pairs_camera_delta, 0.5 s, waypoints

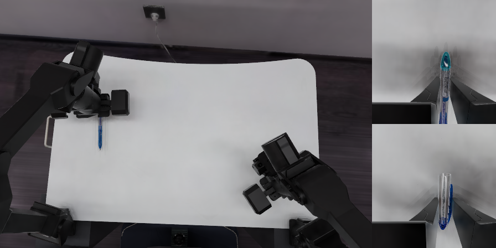R 226 148 724, -1 16 99, 84 -54 9, 12. L -232 -34 748, 0 18 98, 100 -5 1, 7. Camera 751, 0 -16 -99

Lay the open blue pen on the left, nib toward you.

R: position x=+0 y=+0 z=+0 grip=+22 | L: position x=+1 y=+2 z=+3 rotation rx=-0.1 ry=-0.2 rz=+0.1 grip=+27
